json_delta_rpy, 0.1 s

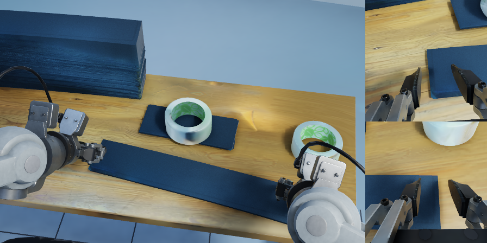R 622 -112 39, 64 -2 -77, -9 -99 -6, 40. L 635 317 44, 64 -9 -76, -8 -100 5, 40. Camera 104 17 806, 64 13 -76, 20 -98 0

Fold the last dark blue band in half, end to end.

{"right": {"position": {"x": -0.5, "y": -0.2, "z": 0.3}, "grip": 0.42}, "left": {"position": {"x": -0.9, "y": 0.7, "z": -0.7}, "grip": 0.41}}
